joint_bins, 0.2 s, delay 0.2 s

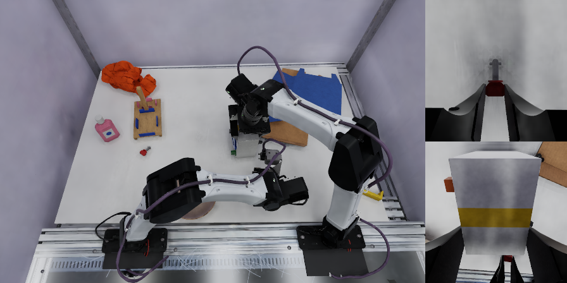R joints 40 108 94 -60 12 33, 314 -62 124, 34 3 -94, 9 -100 0, 70. L joints -80 120 86 -43 -38 -69, 153 -106 37, 63 -7 -77, -10 -99 1, 23. Camera -137 47 855, 50 1 -86, -1 -100 -2

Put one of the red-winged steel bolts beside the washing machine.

128 128 128 128 128 128 85 128 129 126 131 129 128 0
